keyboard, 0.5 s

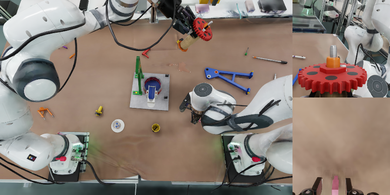R 296 893 171, 21 96 -16, 57 1 82, 35. L 180 455 424, 75 44 -50, -42 -26 -87, 36. Camera 930, -3 94 33, 100 3 0

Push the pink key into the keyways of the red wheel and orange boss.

R> d1 f4 s1 L> x36
